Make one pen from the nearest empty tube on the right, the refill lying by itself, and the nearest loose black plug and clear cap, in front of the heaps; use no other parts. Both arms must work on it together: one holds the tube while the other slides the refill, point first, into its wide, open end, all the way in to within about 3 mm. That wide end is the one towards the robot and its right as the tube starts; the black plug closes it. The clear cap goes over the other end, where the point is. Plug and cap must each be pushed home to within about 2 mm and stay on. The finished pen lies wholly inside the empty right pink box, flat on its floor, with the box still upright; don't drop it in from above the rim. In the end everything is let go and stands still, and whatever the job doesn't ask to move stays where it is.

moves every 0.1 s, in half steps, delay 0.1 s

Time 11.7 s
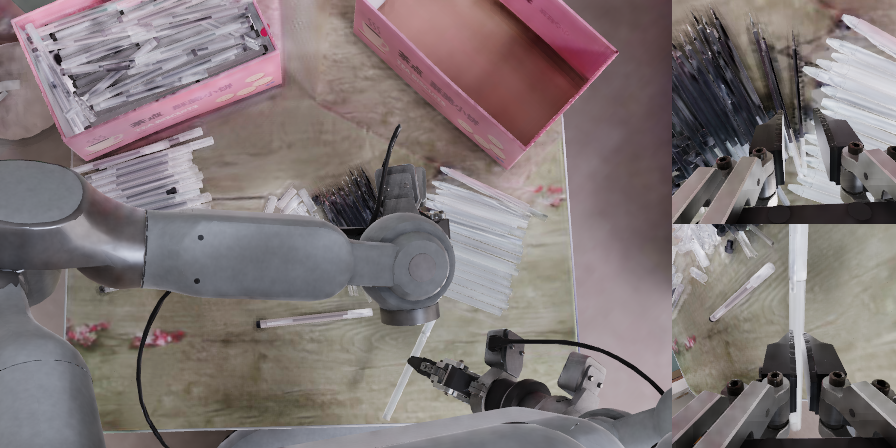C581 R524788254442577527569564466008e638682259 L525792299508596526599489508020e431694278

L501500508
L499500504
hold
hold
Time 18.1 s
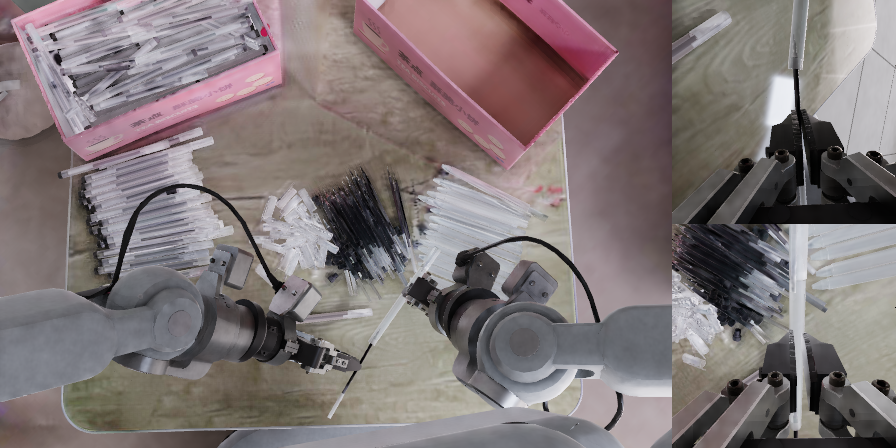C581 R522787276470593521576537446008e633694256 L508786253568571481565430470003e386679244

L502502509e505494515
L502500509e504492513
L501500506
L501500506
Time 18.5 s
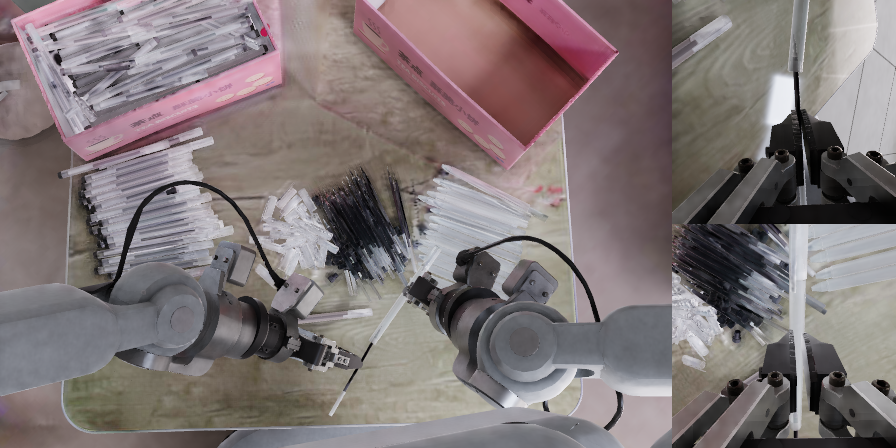C581 R522787276470593522576537446008e633694256 L508786253568571481565430470003e387679246

L501500506
L501500506
L501500506
L501500504
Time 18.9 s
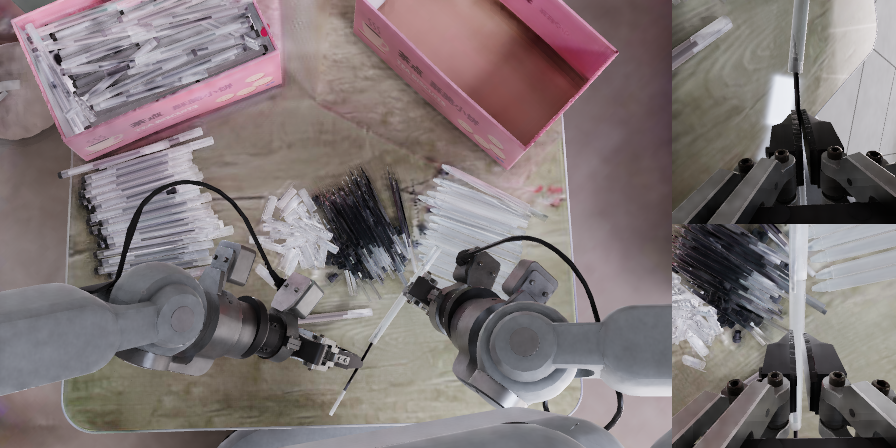C581 R522787276470593522576537446008e633694256 L508786253568571481565430470003e387679246

hold
hold
hold
L502502509507504497498
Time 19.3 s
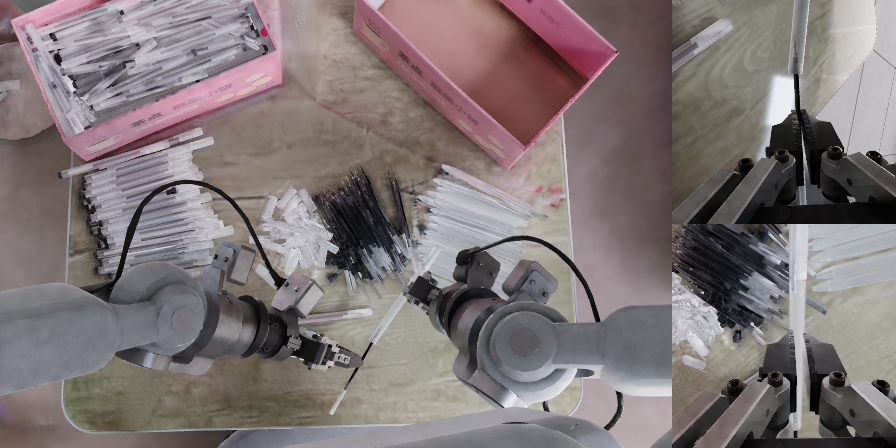C581 R522787276470593522576537446008e633694256 L508786254568571481565430471003e387679246

L506504513511508494498
L507504516514510492498
L504506511512512492498
R504502503 L503506507507510495498
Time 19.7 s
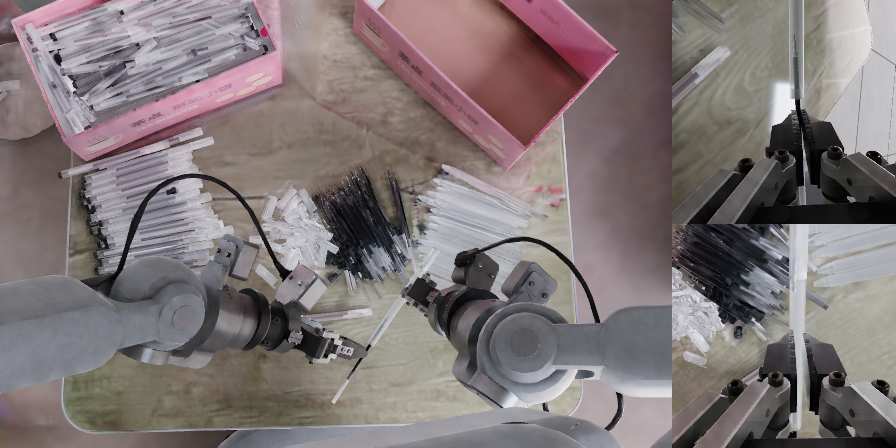C581 R522787275469593521576537447008e633694256 L510787257570569483559430461003e387679247

R504502503 L501506504502506498498
R504502503 L500504498500502500514
R504502503 L497504495500502502514e504492513
R504502503 L490508478500500502511e498492502
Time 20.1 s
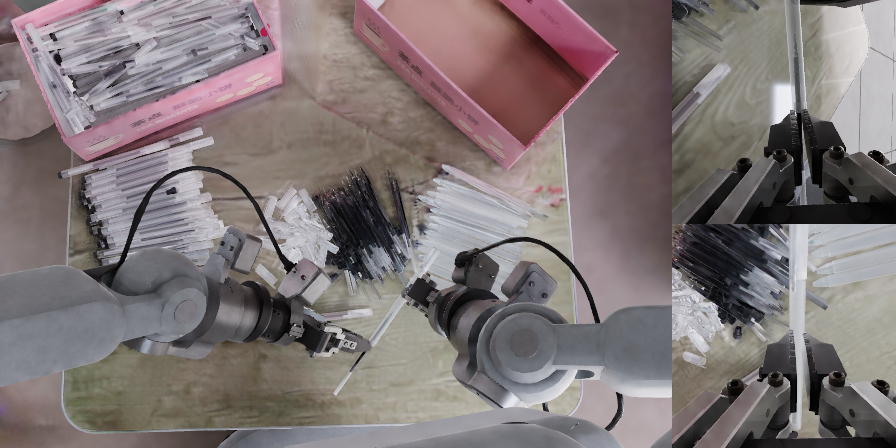C581 R522787275470593521576537447008e633694256 L511787259571568483557430457008e388679248

L485512461
L473512438
L466510429498502500500
L470506433
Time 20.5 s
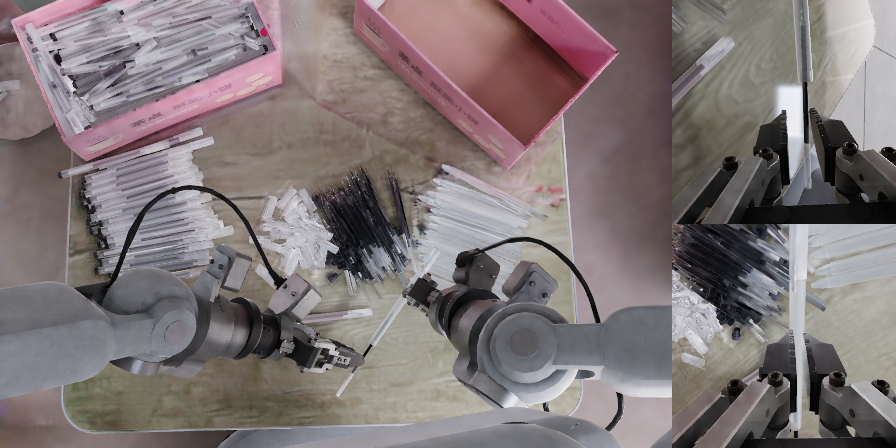C581 R522787275470593521576537446008e633694256 L507789254571569485557431456015e387678246

L474504442e479498458
L483502458e486500467
L489500470
L497498481496500499485
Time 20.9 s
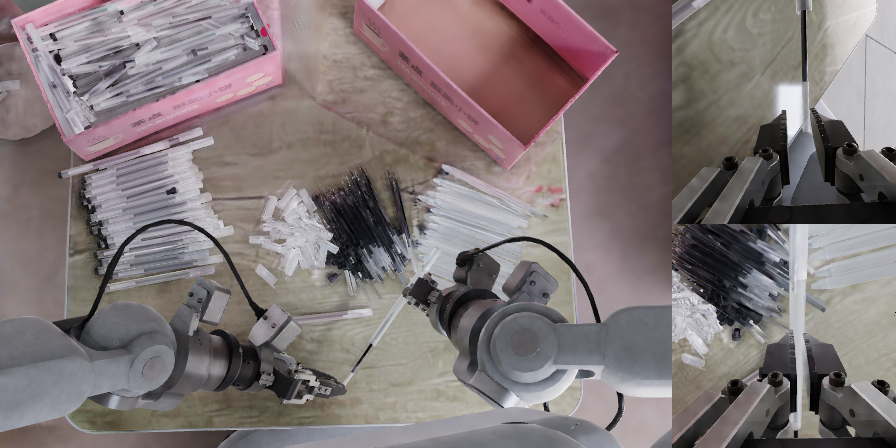C581 R522787276470593521576537446008e633694256 L502790246571569484557431456015e383677240

L501498486496500499485
L505500495498502500492
L509500504
L522496522
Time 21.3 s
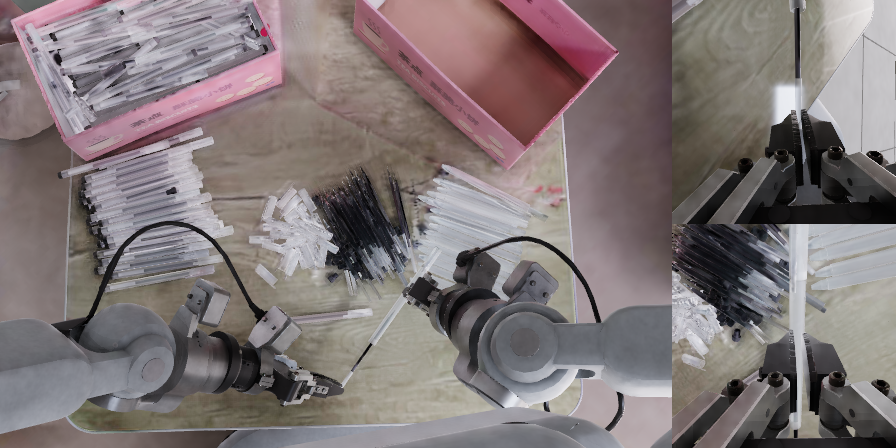C581 R522787276470593521576537446008e633694256 L503789246571568484557430457003e383677240

L532496538
L534496549
R496498497 L534496549
R496498497 L523500531
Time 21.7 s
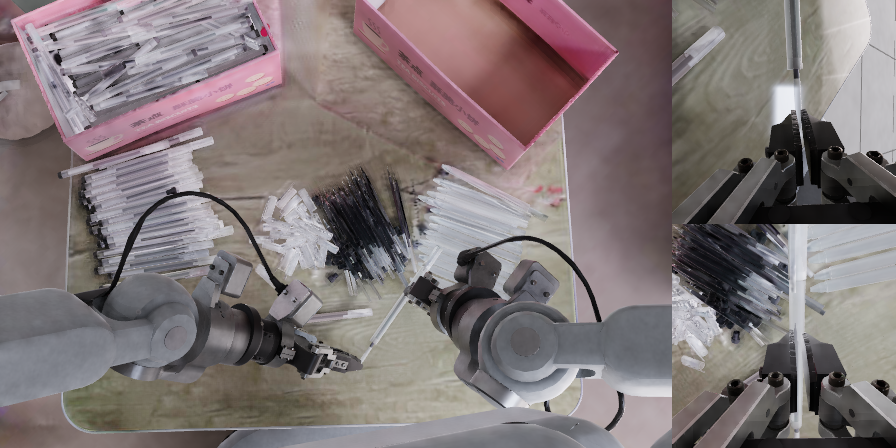C581 R523788276470593521576537446008e633694256 L509789254572568484557430457003e387680246

L513502517
L504502501
L501502496
L498502491
